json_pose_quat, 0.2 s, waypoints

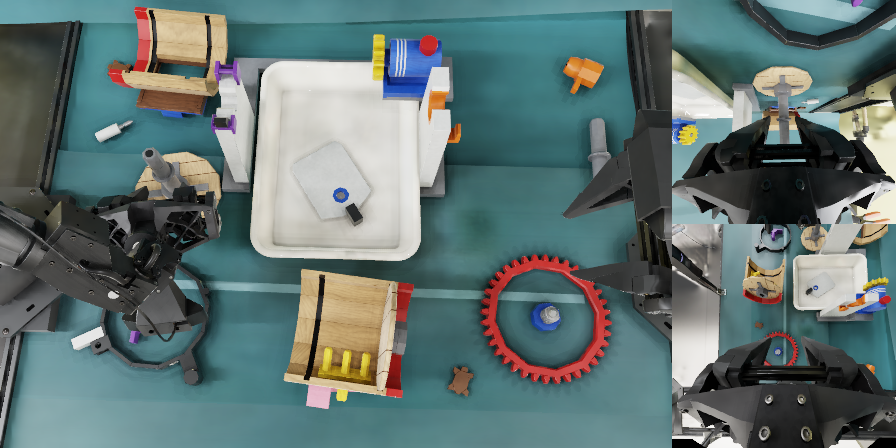R -19 -219 252, 0 57 -82, 100 -1 -1, 52. L 80 235 83, 70 12 -70, -15 99 2, 42. Camera -176 0 785, 30 2 -95, 3 -100 -1
{"right": {"position": [-0.019, -0.219, 0.252], "rotation": [0.213, -0.678, -0.672, -0.210], "gripper": 0.052}, "left": {"position": [0.080, 0.235, 0.083], "rotation": [0.384, -0.068, 0.920, 0.038], "gripper": 0.042}}

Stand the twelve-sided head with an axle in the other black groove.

{"right": {"position": [-0.019, -0.220, 0.252], "gripper": 0.053}, "left": {"position": [0.095, 0.238, 0.070], "rotation": [0.385, -0.073, 0.919, 0.037]}}
